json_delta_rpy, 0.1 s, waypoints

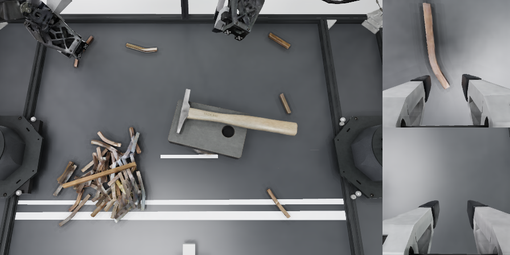R 291 -67 160, 7 50 -86, 99 -14 0, 27. L 288 311 60, 16 -10 -98, -54 -84 0, 31. Camera -131 -13 704, 29 1 -96, 0 -100 -1

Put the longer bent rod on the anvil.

{"right": {"position": {"x": 0.0, "y": -0.1, "z": -1.0}, "rotation": {"roll": 0.1, "pitch": -0.1, "yaw": 0.0}, "grip": 0.49}, "left": {"position": {"x": 17.4, "y": 6.3, "z": -0.2}, "rotation": {"roll": -0.1, "pitch": -0.2, "yaw": 3.0}, "grip": 0.56}}
